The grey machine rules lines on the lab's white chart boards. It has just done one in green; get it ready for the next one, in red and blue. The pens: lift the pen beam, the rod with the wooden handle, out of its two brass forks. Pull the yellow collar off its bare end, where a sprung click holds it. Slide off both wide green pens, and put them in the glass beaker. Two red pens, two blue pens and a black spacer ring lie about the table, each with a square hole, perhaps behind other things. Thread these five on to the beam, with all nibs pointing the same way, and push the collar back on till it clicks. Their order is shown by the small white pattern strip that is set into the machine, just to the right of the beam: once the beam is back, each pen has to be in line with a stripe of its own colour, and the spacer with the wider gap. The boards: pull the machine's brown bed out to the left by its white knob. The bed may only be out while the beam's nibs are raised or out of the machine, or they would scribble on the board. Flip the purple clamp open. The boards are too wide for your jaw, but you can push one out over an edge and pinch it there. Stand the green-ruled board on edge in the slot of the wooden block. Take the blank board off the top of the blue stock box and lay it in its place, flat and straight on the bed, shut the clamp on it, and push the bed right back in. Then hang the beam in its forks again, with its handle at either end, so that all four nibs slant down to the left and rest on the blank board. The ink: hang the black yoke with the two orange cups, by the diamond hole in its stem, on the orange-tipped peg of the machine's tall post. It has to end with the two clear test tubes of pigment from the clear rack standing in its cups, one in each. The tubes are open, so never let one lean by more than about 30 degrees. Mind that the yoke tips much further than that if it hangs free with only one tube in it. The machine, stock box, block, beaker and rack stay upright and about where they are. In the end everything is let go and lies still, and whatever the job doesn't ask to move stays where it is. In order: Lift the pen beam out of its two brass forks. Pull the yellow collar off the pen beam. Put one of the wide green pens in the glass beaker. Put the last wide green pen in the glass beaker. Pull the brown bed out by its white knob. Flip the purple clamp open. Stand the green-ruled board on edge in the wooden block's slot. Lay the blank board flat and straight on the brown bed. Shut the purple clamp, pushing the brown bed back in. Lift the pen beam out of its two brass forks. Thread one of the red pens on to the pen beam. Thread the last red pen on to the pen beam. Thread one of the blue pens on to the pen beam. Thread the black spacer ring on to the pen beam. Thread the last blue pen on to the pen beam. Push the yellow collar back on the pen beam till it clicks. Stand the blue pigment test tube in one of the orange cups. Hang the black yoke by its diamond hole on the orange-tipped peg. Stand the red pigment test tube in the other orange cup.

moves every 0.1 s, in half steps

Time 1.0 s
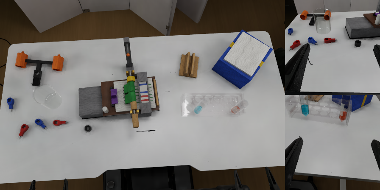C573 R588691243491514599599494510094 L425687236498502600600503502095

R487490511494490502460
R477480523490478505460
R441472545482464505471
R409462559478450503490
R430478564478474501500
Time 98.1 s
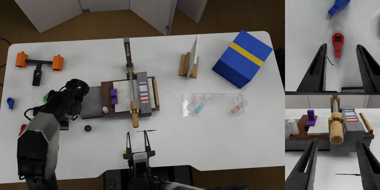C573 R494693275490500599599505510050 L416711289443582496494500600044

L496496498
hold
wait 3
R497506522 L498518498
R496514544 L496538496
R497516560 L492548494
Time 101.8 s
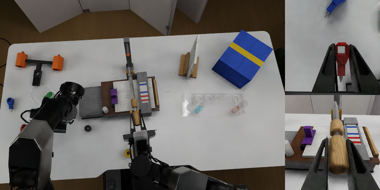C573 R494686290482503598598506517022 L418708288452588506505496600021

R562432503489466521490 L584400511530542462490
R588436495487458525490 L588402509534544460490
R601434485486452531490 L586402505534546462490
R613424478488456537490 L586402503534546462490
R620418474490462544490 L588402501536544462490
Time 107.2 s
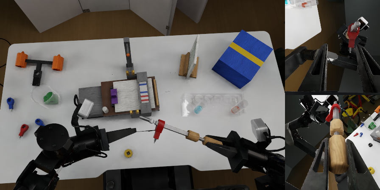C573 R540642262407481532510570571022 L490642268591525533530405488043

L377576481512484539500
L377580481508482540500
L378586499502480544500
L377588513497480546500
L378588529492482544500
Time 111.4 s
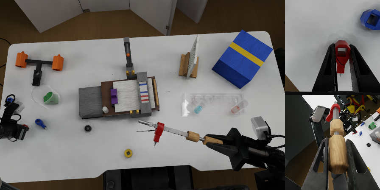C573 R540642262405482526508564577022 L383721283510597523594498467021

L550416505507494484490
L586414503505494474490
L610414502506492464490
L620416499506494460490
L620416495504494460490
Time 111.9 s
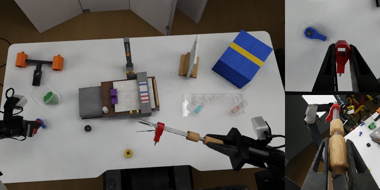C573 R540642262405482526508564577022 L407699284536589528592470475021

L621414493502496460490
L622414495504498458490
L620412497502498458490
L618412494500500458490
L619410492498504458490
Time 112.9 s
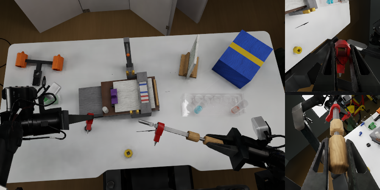C573 R540642262405482526508563577022 L463657280587544521547413485021

L603398486494520462490
L601400483496526464490
L589422483498524472490
L577442478499522478490
L561472479499514488490
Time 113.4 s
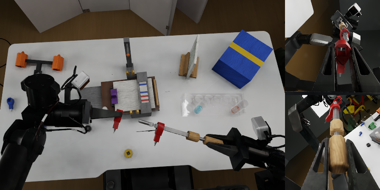C573 R540642262405482526508563577022 L488635277599517502517402487021

L551492481502506496490
L529498486
L511496489
L500496496
L498496498
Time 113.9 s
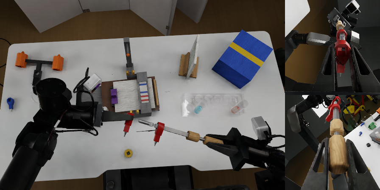C573 R540642262405482526508564577022 L493635275599516500516402486021

L498496498
L498496498
L498498498
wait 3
L504498498
L510496495498500498490
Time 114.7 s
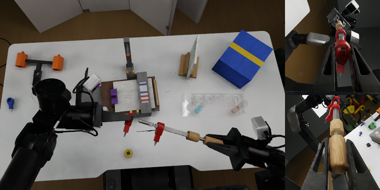C573 R540642262405482526508564577022 L493634275599516501516402487021

L514496493
L519500491
L521502491
L523504491
L533508490
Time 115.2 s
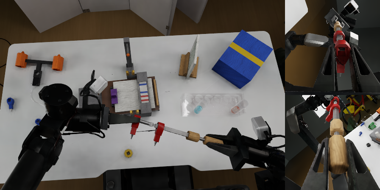C573 R540642262405482526508564577022 L498635273599515501515402487021

L543510488
L551512485
L555514483
L553514485
L547510485
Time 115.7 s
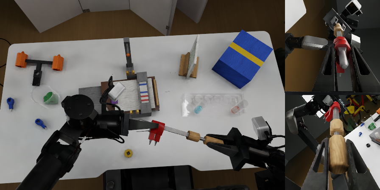C573 R540642262405481526509563577022 L509636270599515501515402487021

L529508492
L512504495
L504502500
hold
hold
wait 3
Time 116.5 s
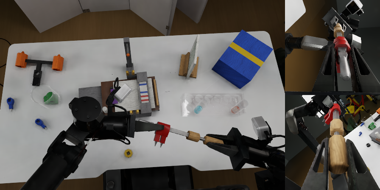C573 R540642262405481526509563577022 L512637269599515501515402486021

hold
hold
L500500500498500502524
L500500500498500502524
L500500500500500500518
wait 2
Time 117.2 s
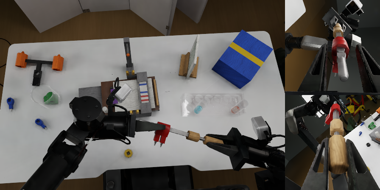C573 R540642262405482526509564577022 L512637269599515500515402487043

hold
hold
L474494499
L448490499
L420482502
L406474501
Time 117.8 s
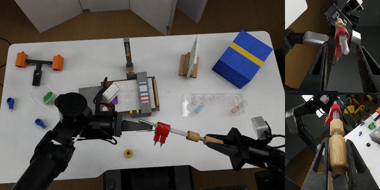C573 R540642262405482526509564577022 L502636269599516499516402488043

L407488511502492500500
L415502519502486504500
L406530531499476512500
L394544540499468518500
L379556546497462522500
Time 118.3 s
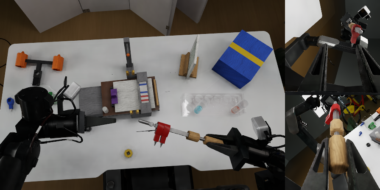C573 R540642262405482526509564577022 L478643276596526515527404490043

L371564547497458526500
L369568545498458530500
L369568543498460534500
L369570543496464536500
L372572541496466538500
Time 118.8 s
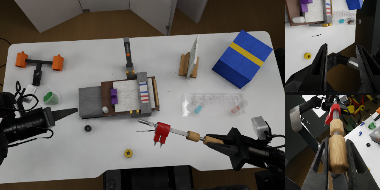C573 R540642262405482526509564577022 L446660286574552544556417502043

L370570541496470538500
L370568537496474540500
L368568537494478540500
L370566535494482540500
L368568537492486538500
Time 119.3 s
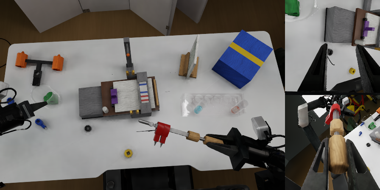C573 R540642262405482526509564577022 L414677295541575553581444517043

L368568539492488538500
L368572541490490538500
L372574539490492538500
L374576539490494538500
L376578537490498536500
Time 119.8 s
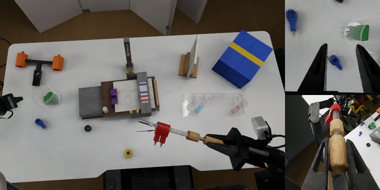C573 R540642262405482526509564577022 L383695305509588547594477525043

L384578534490498534500
L390578530490498532500
L421558522491498524500
L443542513493498516500
L472520506498500508500
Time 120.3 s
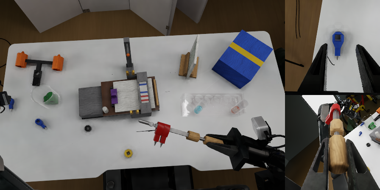C573 R540642262405482526509564577022 L363710310490591540597499526043

L488504503
L494496500
L494496500
L496496500
L496496500
L496498500
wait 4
L502520500
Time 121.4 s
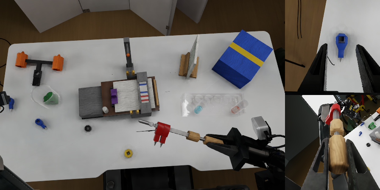C573 R540642262405482526509564577022 L361710311489591541596500526043

L506540498500502498500
L510554499
L510556505498504498500
L507550510
L508548508
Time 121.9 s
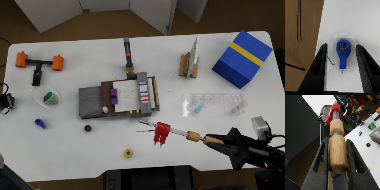C573 R540642262405482526509564577022 L361720312488590542597501525043

L506528506
L506514502
L506506500
L506506500
L506504500
L506504500
L506504500
L504504500
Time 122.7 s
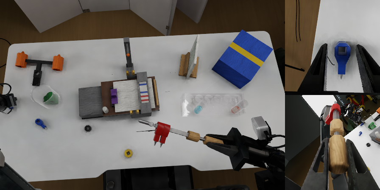C573 R540642262405482526509564577022 L362722313489590541597501525043

L502504500
hold
hold
hold
hold
L500500500500498500460
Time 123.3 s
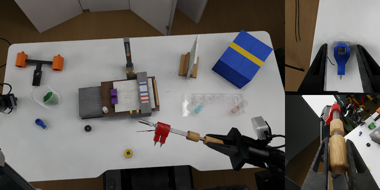C573 R540642262405482526509564577022 L362722313489591541597500525036

L500500500500498500460
L500500500500500500471
L498498500500500500480
L498500500500500500480
L498500500500500500480
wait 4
L502474500
L506448498502500498490
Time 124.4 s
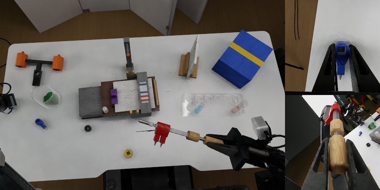C573 R540642262405482526509564577022 L363721312491591540597499525021

L528420494507500490490
L551400487511500485490
L580394474513500477490
L604398466514502469490
L616408458512504463490
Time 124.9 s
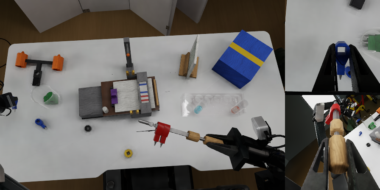C573 R540642262405482526509564577022 L381700307511587547594476523021

L618412460512504463490
L620416462512504463490
L624418465512504461490
L628422465510508460490
L628426467508512460490
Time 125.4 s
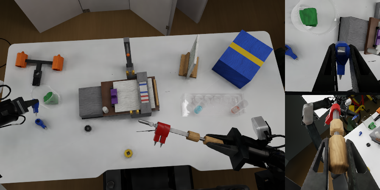C573 R540642262405482526509564577022 L411680299543572554579441516021

L628426469508514460490
L628426469508516460490
L626424467508520462490
L626424463508522464490
L624422459506526468490
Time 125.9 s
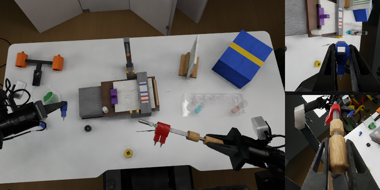C573 R540642262405482526509564577022 L443662291573549547554416504021

L625422453508528470490
L621418454510528472490
L621418452512530473490
L621416456510530472490
L620416458510532472490
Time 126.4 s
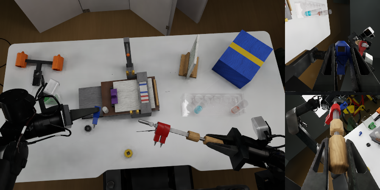C573 R540642262405482526509564577022 L473642282592525529529405491021

L606430462507526474490
L592446463503522478490
L572474470503514488490
L559492477504506496490
L533502486
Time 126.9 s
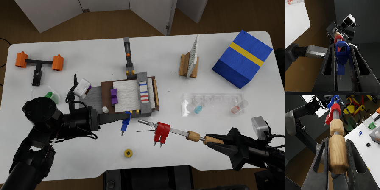C573 R540642262405482526509564577022 L492634276598512517515402486021

L513500491
hold
L498496498
L498496498
L498496498
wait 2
